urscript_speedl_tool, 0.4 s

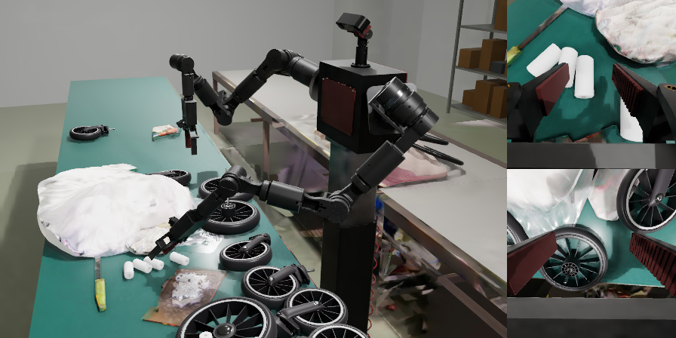R -256 708 2153, 1 100 0, -34 1 94, 86. L -302 851 1554, -64 73 24, 52 18 84, 56. Camera 897, 0 34 94, 100 0 0

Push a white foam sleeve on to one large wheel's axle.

speedl(in_tool([0.000, 0.000, 0.000, 0.00, 0.00, 0.00]), a=5) # right
rq_move(0) # right
speedl(in_tool([-0.027, 0.017, 0.035, 0.00, 0.01, 0.01]), a=5) # left
rq_move(119) # left
